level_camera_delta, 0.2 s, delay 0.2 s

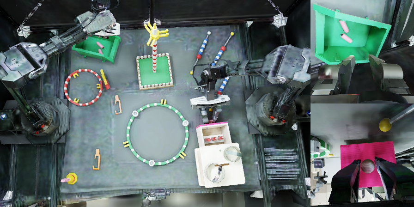R 229 993 141, 9 64 -76, 99 -1 11, 23. L -244 920 486, -41 87 25, -91 -42 -5, 25. Camera 1052, 0 98 21, 100 0 0

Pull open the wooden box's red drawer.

R499500501500500500517 L500500500500500500501
